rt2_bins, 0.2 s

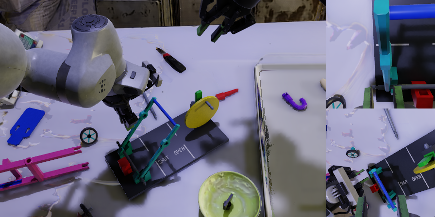R 620 10 345, 2 56 -83, 5 -83 -56, 34. L 510 226 131, 5 -3 -100, -79 -61 -2, 23. Camera -8 13 846, 62 13 -78, 9 -99 -9

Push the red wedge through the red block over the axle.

0 128 128 128 128 128 128 156 128 128 127 127 128 127 189
